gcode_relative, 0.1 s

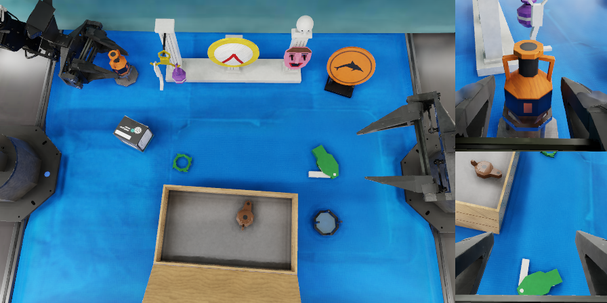R 5 -221 204, -1 84 -54, 98 11 14, 66. L 250 258 57, -25 -97 -5, -97 25 1, 52. Camera -137 -2 687, 28 1 -96, 2 -100 -1

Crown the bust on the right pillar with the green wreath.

T1 G91 G1 X0.0 Y0.0 Z0.0 A0.0 B0.0 C0.0 S66.7
T2 G91 G1 X0.0 Y0.0 Z0.0 A0.0 B0.0 C0.0 S55.1
